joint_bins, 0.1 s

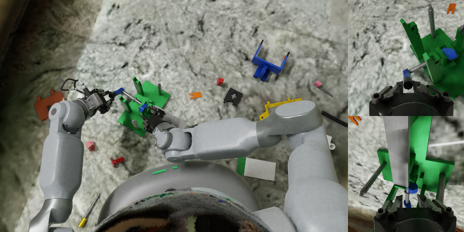R joints -19 66 -71 87 -124 22 -44, 434 39 115, 63 27 -73, -67 66 -33, 31. L joints 51 -72 -17 -75 39 12 51, 524 155 110, 43 -37 -82, -88 -35 -30, 19. Camera 115 -5 1261, 24 -5 -97, -20 -98 0

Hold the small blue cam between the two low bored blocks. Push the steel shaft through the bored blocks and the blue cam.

128 128 128 128 128 128 128 82 134 128 123 132 121 111 118 0
